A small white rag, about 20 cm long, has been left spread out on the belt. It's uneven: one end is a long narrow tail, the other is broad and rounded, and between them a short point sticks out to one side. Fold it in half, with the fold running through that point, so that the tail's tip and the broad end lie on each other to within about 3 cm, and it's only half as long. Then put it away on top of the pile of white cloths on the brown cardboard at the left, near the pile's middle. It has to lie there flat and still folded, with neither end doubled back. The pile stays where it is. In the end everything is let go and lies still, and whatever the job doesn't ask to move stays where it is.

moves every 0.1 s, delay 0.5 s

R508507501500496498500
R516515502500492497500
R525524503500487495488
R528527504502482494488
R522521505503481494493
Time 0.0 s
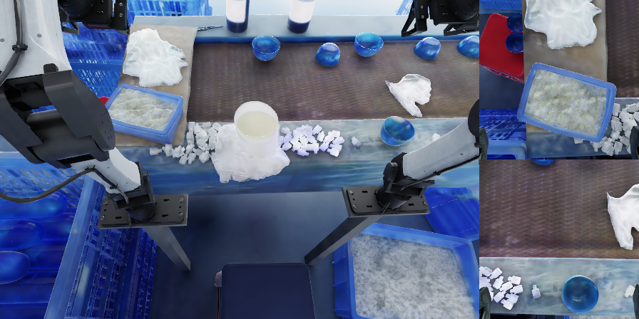C559 R607594392497590544600499508098 L432591383496589546600502504098

R521520507504478493491
R522521509505476493492
R520522508504479494500
R522526508503479494491
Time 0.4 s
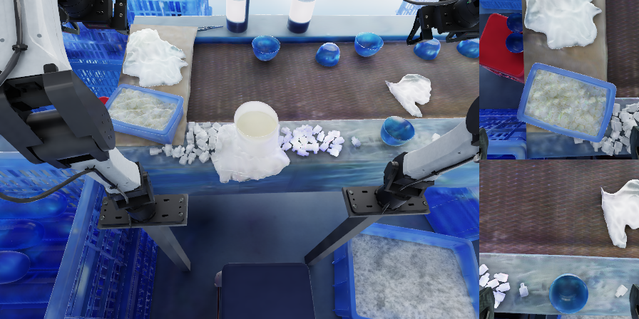C559 R615601392498591541599496513087 L432591383496589546600502504098

R522527509503477494491
R520525508503479494495
R521528508502479494492
R520529509502478494492
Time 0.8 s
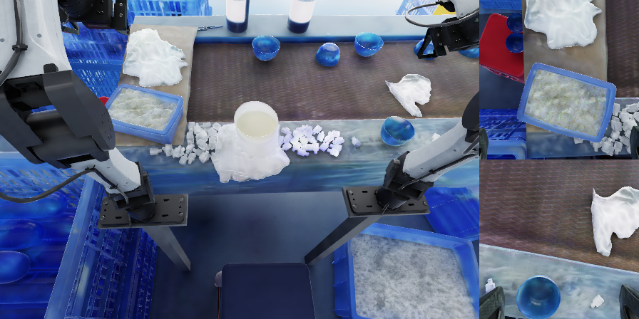C559 R624609393498591542595489529079 L432591383496589546600502504098

R518526508502480495500
R519529507502479495492
R519531507503478494492
R517528506503481495495
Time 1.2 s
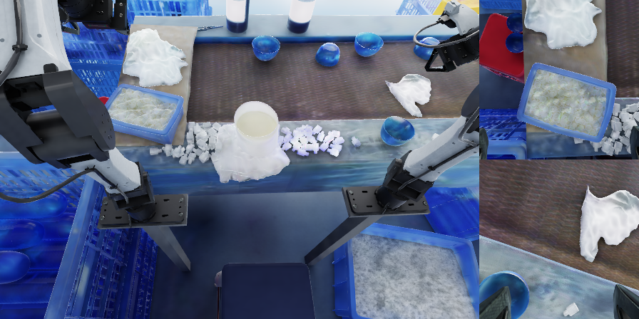C559 R632617394496591542588483544067 L432591383496589546600502504098

R517532507502480495491
R517533508502479495492
R515530507502481496500
R514534506502481496491
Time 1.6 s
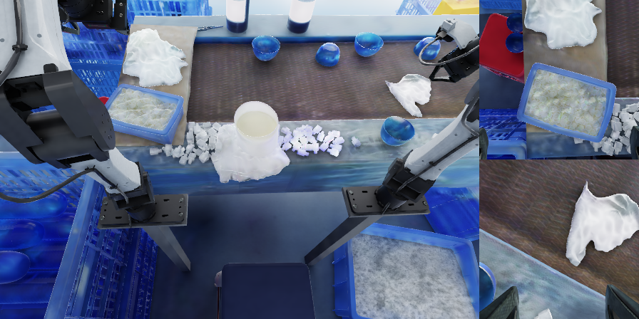C559 R640627396495591542578477559056 L432591383496589546600502504098

R511533506502481496491
R510532506502482496495
R505523504501486498500
R502519503501488498492
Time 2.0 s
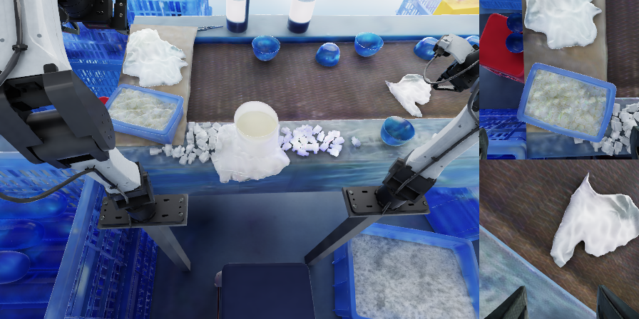C559 R647637397494591541565473570048 L432591383496589546600502504098

R500517503501489499492
R499519501501490500500
R498520500500492501500
R497518499499493502500
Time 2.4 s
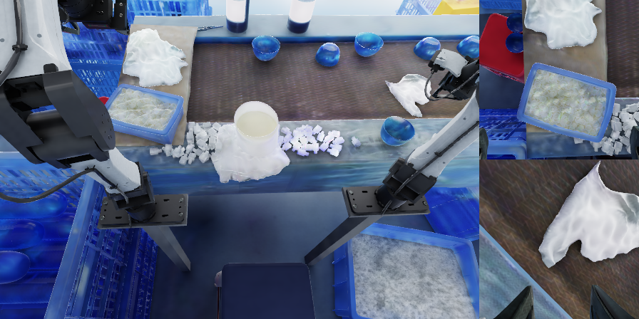C559 R652646399493591541552469579040 L432591383496589546600502504098

R497515499500494502500
R497514499499494502500
R497514498499495503500
R496515498499495503500
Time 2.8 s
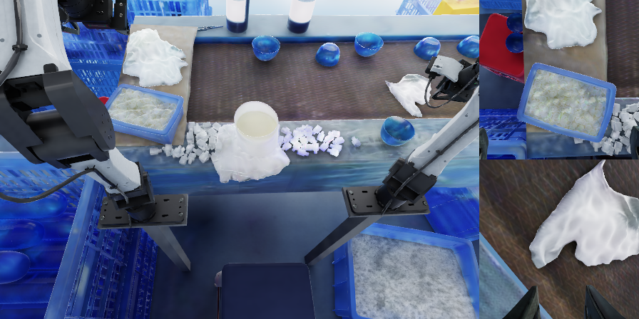C559 R653650400494591542544465583033 L432591383496589546600502504098

R496512497499496503500
R494509497499497504500
R493507496499498504500
R493507495498498505500
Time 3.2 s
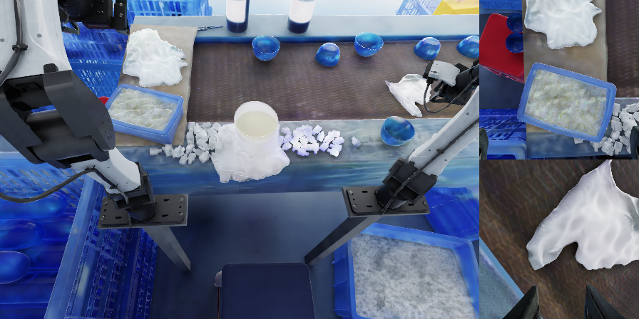C559 R654653401494591542539464585033 L432591383496589546600502504098

R493507495498499505500
R492507495498499505500
R493505496499499504500
R494503496499499503500
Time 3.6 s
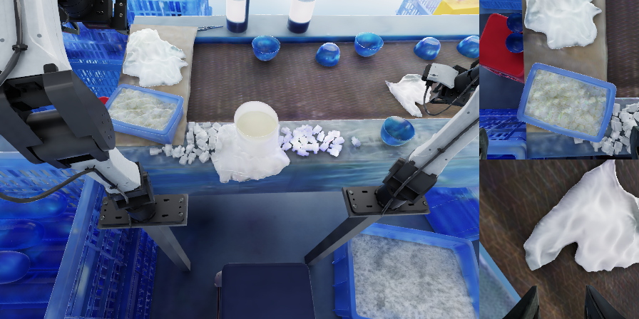C559 R655655402494591542536463585033 L432591383496589546600502504098

R495503496499500503500
R497502497
R498501498
hold
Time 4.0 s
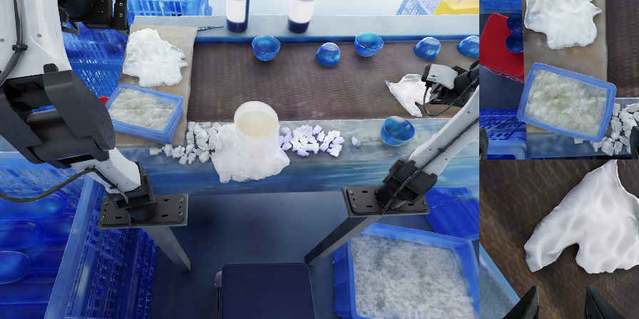C559 R655656402492590542536463586032 L432591383496589546600502504098

hold
hold
hold
R500513500499500497500
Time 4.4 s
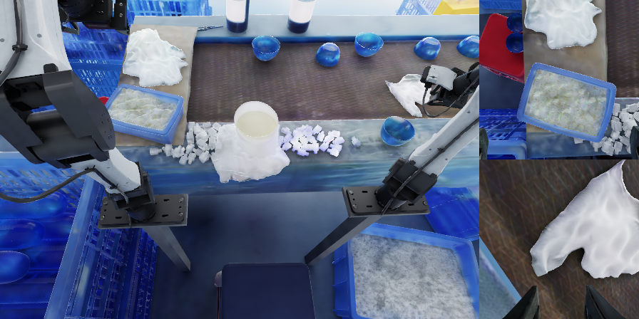C559 R654656401490590541537465586032 L432591383496589546600502504098

R500525499498500495500
R501523500498500495500
R505523503499501493492
R507519507500501491492
R506519507500501491495
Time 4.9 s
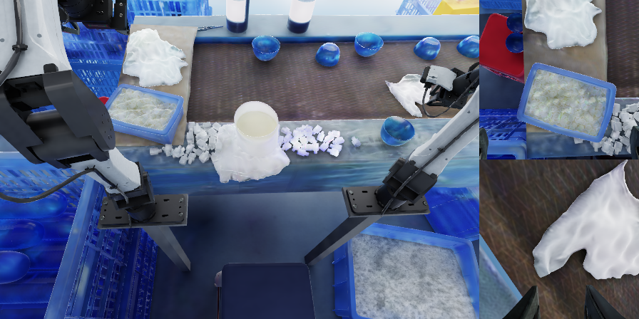C559 R653657401490591541537465586032 L432591383496589546600502504098

R506515506500501492500
R508511506500502493500
R508509506501502494500
R506511505500502496500
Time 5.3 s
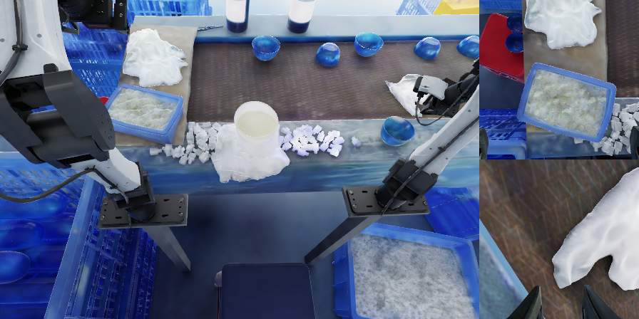C559 R652665398491592539537467587025 L432591383496589546600502504098

R504512503499501497500
R503512501498501497500
R501513498497501498500
R500514497497501498500
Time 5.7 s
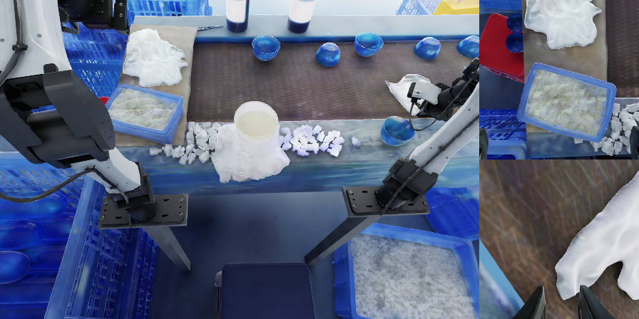C559 R653669399494592539535465587024 L432591383496589546600502504098

R499515495496502499500
R499513494495502499476
R498512493495502499477
R500508495496502499492
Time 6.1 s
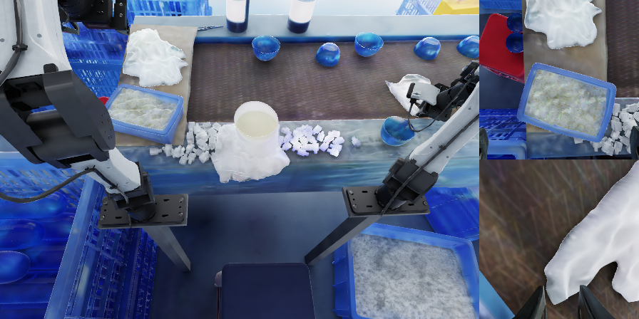C559 R654671401496591542534462586024 L432591383496589546600502504098

R500506495496502499492
R500506495496502499492
R500506495496501499493
R499505496497501499493
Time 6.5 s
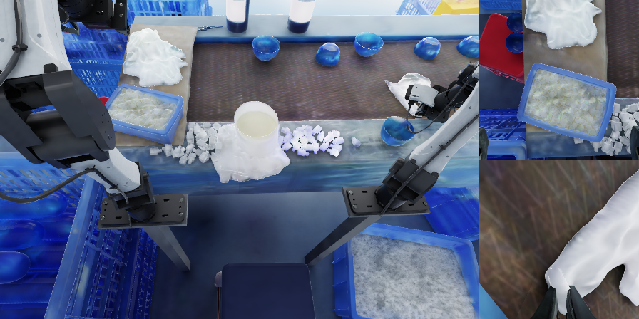C559 R654673401496591541534462586009 L432591383496589546600502504098

R499505496
R499505496
R499504495
R499504495
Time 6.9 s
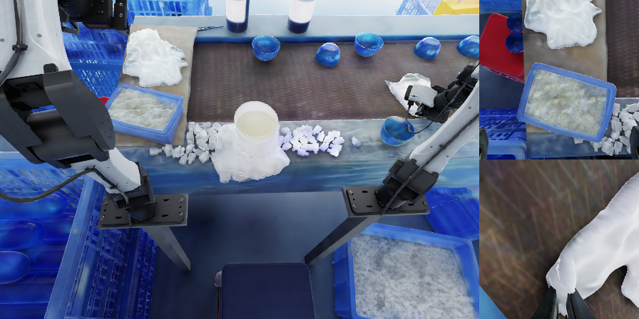C559 R654673401497591541534463586009 L432591383496589546600502504098

R499504495
R498504496
R498503496
R498503496
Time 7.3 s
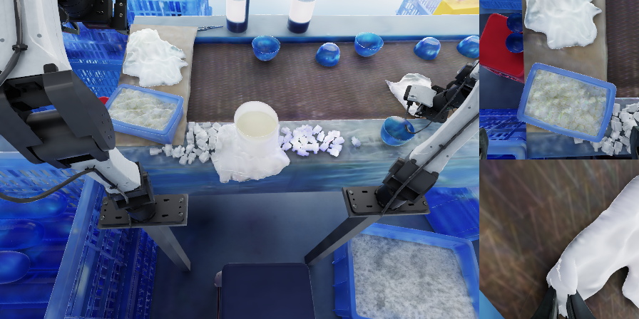C559 R654674401498591541534462586009 L432591383496589546600502504098

R498503496
R497503496
R497503496
R498492498498502502493
R498480499498503503493
R498464503498507504493
R498448508499510504493
R499430516501514504493
R499416526504517503493
R502426530509513500493
R498424531510516500493
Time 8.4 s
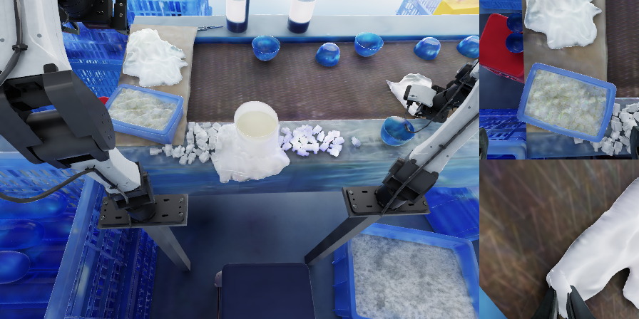C559 R653673400497593537537467587009 L432591383496589546600502504098

R493423528508519502493
R496432528509515501493
R491425530511518501493
R484424526510521502493
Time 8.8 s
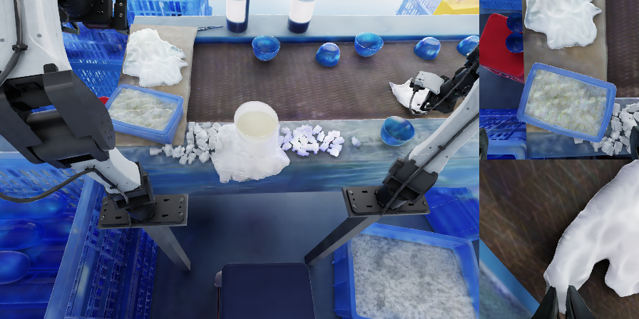C559 R652660402496596529552477582008 L432591383496589546600502504098

R487433524511516501493
R480431526513518501493
R473434522512522502493
R479441522512517501493
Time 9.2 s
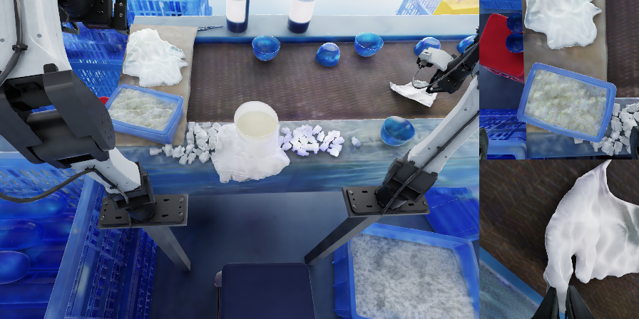C559 R650649405497597526565482574008 L432591383496589546600502504098

R487448522515511499493
R498457517515506498493
R503461516515503497493
R503461518516501496493
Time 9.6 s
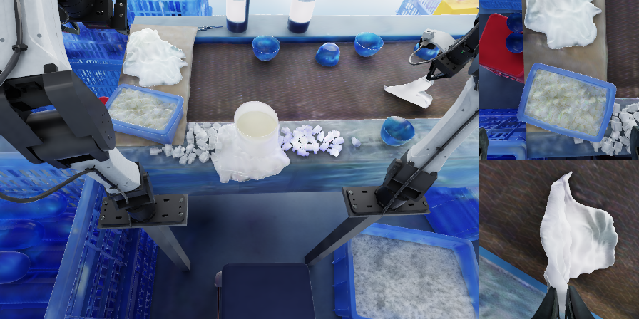C559 R643639408498598522579488560008 L432591383496589546600502504098

R504461520517500496493
R503464519516499496493
R501473515513499497493
R500486511508499499500
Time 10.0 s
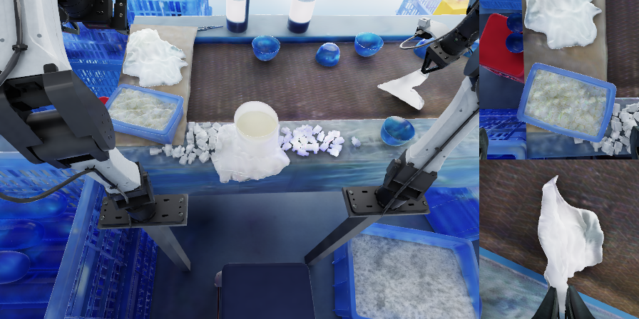C559 R639635409498598520584491553008 L432591383496589546600502504098

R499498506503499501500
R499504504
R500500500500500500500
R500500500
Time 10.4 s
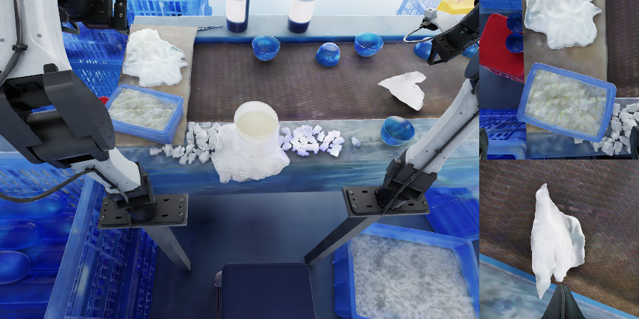C559 R640626412502595531584481551000 L432591383496589546600502504098

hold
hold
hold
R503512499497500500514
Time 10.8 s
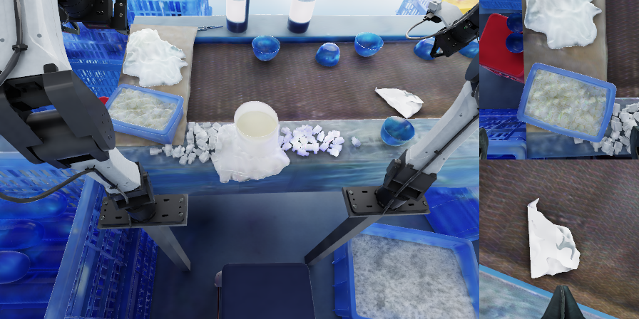C559 R639624413502594535584480551000 L432591383496589546600502504098

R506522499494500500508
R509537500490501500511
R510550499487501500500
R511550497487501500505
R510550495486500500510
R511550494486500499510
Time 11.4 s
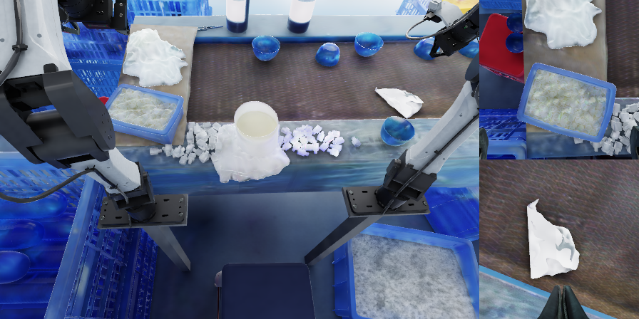C559 R639625414502594535584479551010 L432591383496589546600502504098

R510546494487500499505
R510549493486500499510
R509551492485500499509
R508547491486500499505
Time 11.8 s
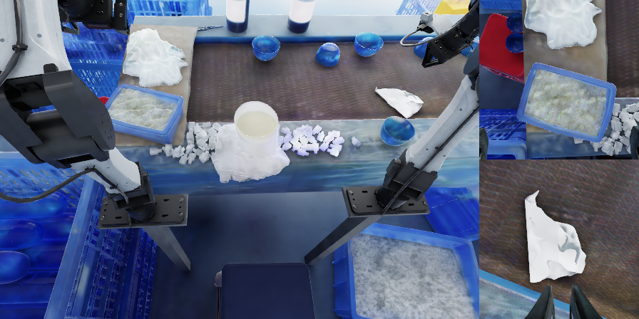C559 R641637415501597526584486552018 L432591383496589546600502504098

R506545491486500499510
R505539492488500498510
R505535493489500498505
R505532494490500498500
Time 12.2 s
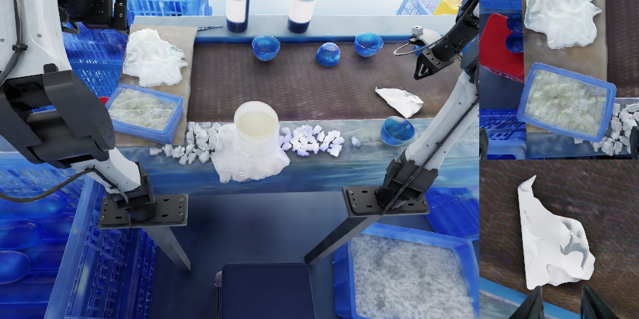C559 R644649415500599516585491552032 L432591383496589546600502504098

R503523494492499498500
R501519494494499499500
R500517494495499499500
R499519494495499499500
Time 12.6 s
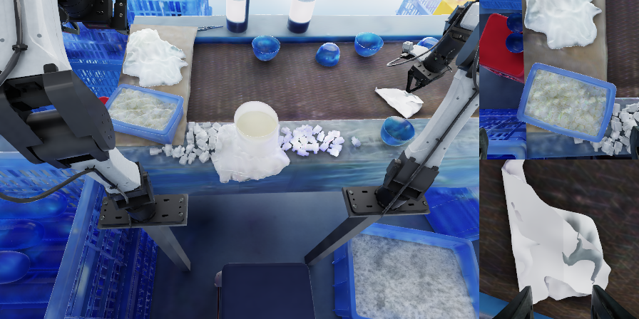C559 R646661414500600506585497552041 L432591383496589546600502504098

R499522492494499499500
R498522490494499500500
R496523489493499500500
R496523487493499501500
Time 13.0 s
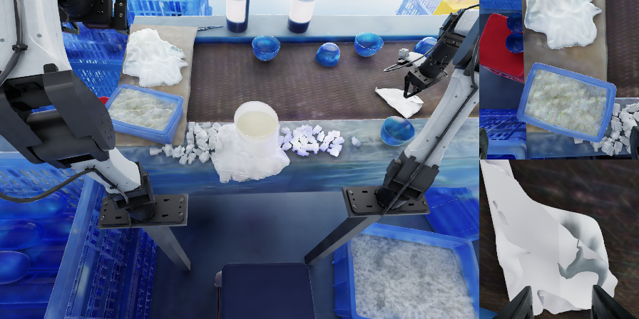C559 R647665415501600504585497552041 L432591383496589546600502504098

R495524487493499501500
R495521486493499501500
R495518486493499501500
R495516487493499501500
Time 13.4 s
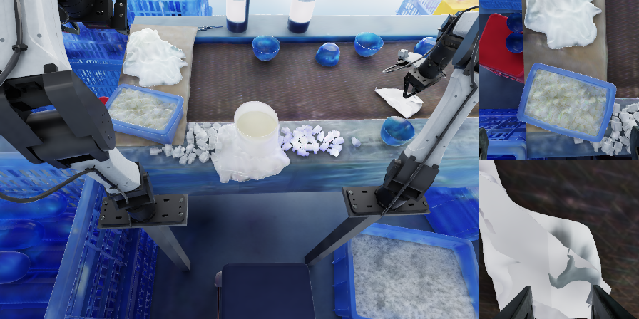C559 R647667416502600505585495552041 L432591383496589546600502504098

R495516487493499501500
R495516486493499501500
R495516486493499501500
R495514487493499501500
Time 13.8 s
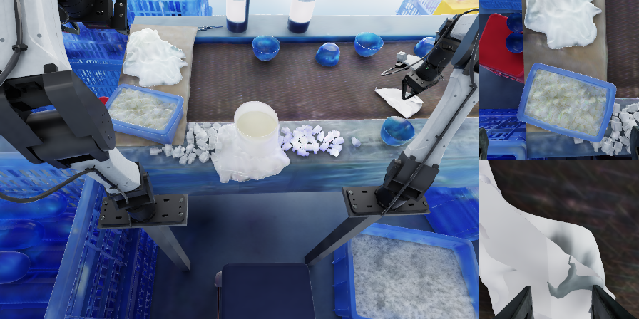C559 R648669416502600505585495552041 L432591383496589546600502504098

R495513487493499501500
R495513488493499501500
R494512488494499502500
R495511489494500502500
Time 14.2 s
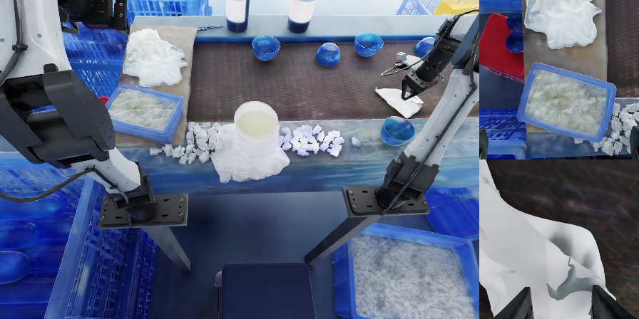C559 R648669416503600505585495552041 L432591383496589546600502504098

R495510489494500502500
R495510489494500502500
R495510489494500502500
R495510489494500502500
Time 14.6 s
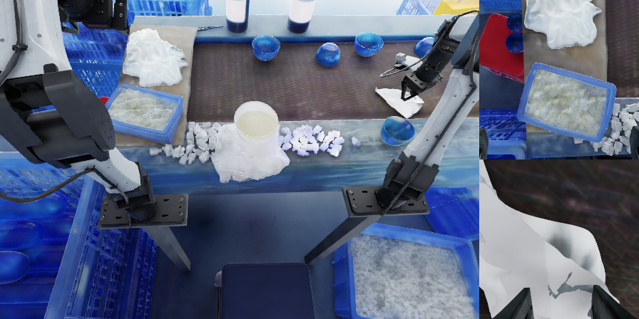C559 R648670416504600504585495552041 L432591383496589546600502504098

R495510489495500502500
R495510489495500502500
R495510489495500503500
R494509489494500503500
R494509489495500503500
R494509489494500503500
R495509489495500503500
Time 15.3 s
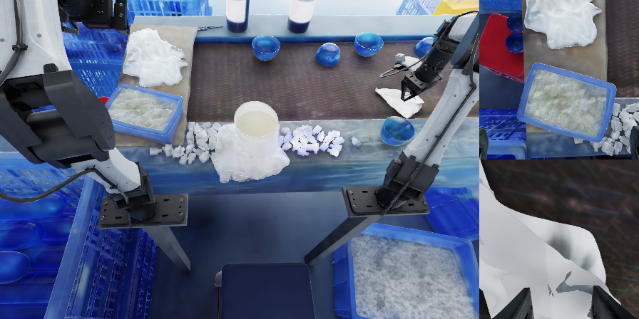C559 R648670416504600504585494552041 L432591383496589546600502504098

R492506492495501503500
R489503496495502503500
R478503497495506503500
R470504498495509503500
R469504498496508504500
R466504499497508505500
R465504499498508506500
R466504499499508507500
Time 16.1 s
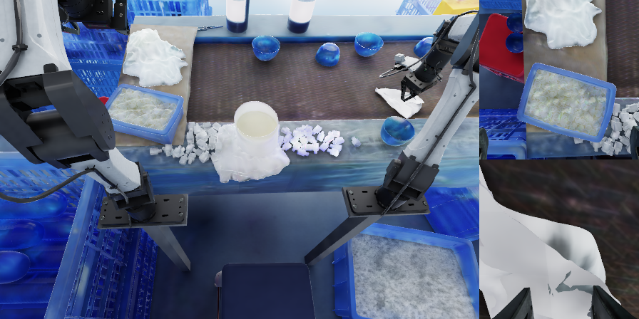C559 R647670416505600503586494551041 L432591383496589546600502504098

R467504499499507507500
R470504499499506507500
R472504499500505507500
R472504500500505507500
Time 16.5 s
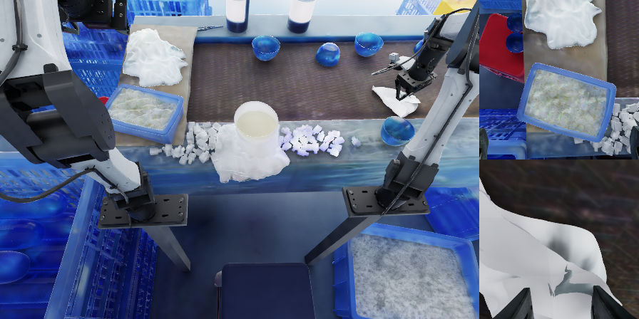C559 R643670416508600500589493544041 L432591383496589546600502504098

R472504500500504507500
R473503501500504507500
R476503500500502507500
R478503500500501507500
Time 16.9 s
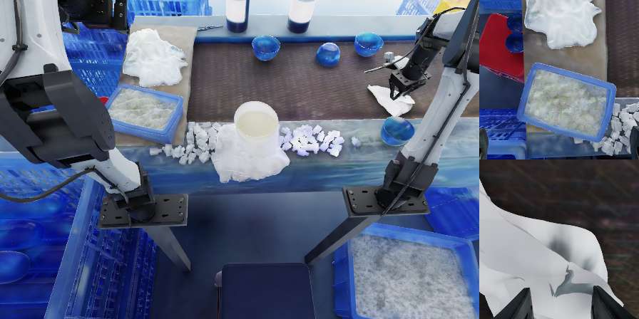C559 R639670416508600499592493539041 L432591383496589546600502504098

R480503500500500507500
R481503500500500507500
R481503500500500507500
R482503500500500507500
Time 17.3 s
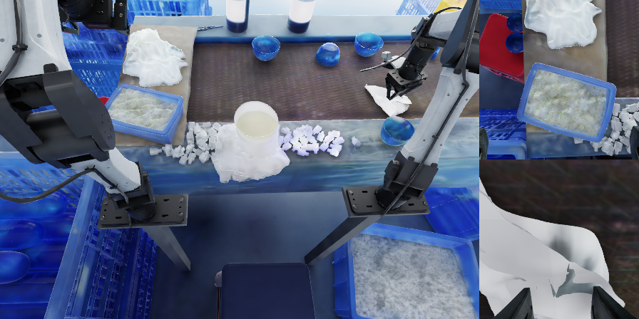C559 R636670417508600498593493535041 L432591383496589546600502504098

R482503500500500507500
R482503500500499507500
R482503500500499507500
R482503500500499507500
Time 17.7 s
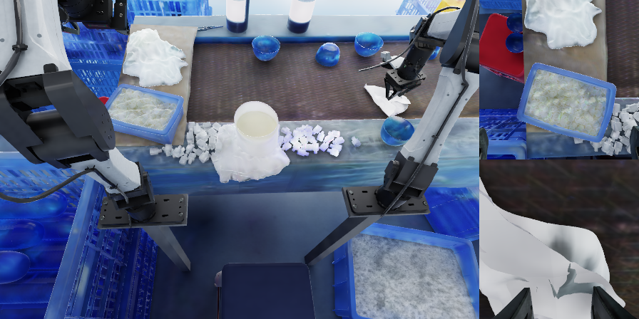C559 R636670416508600498594493534041 L432591383496589546600502504098

R482503500500499507500
R482503500500499507500
R482503500500499507500
R482503500500499507500
R474502501501502507500 L510506507499497497494
R465501501501505507500 L520512513497494495494
R455501501501509507500 L528519520496491493488
R449502502501511507500 L530525523494487491491
R449502503501514506500 L527527524494484491495
R450501503502515506500 L527525524495483491490
R451501503502516506500 L528524524496483491490
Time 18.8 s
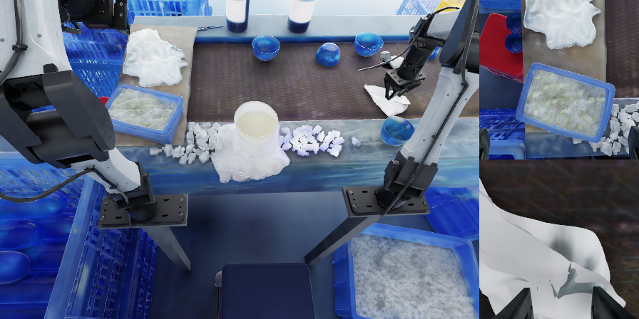C559 R634670416508600498594493532041 L435591384498589546600500504093

R451501503502516506500 L529524524496483491495
R452501504502517506500 L529525524495483491491
R452501504502517506500 L530526523495483492491
R452501504502517506500 L530526522495483492495
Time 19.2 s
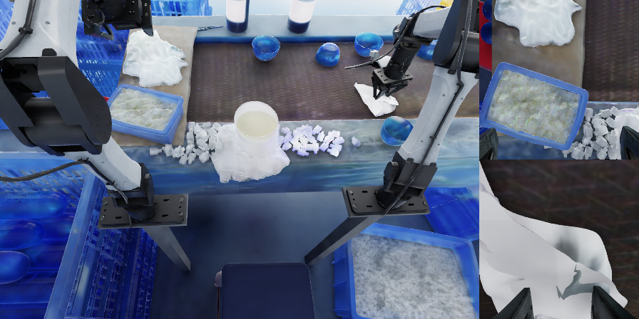C559 R622670416508600497597493523041 L446599390503592540599491512080

R451501504502517506500 L531525521495484492490
R451501504502517506500 L531526520495484491491
R452500504502517506500 L531526520495484491495
R454500504502517506500 L534526519495484491491
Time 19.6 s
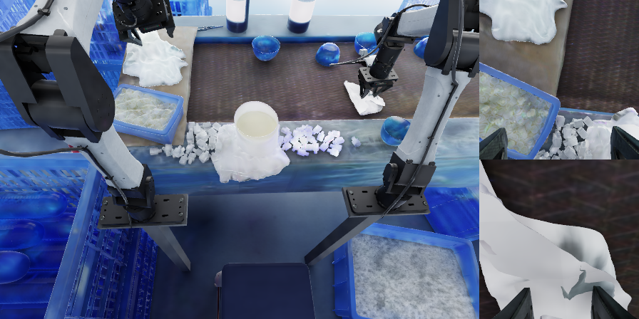C559 R611670417508600496599492509041 L457606397507593535595483525067

R455500505502517506500 L536527518495485490491
R455500506502517506500 L537527517495485490495
R454500507502517506500 L537526516495485489490
R453500507502517506500 L538526515495485489490
